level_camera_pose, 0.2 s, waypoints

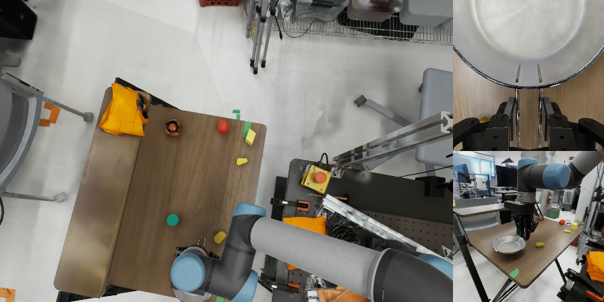R -87 965 -151, 0 100 0, -98 0 21, 21. Camera 1025, 0 98 18, 100 0 0
R478741212500600500402500521021

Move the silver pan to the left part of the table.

R479747212500600500402500521000
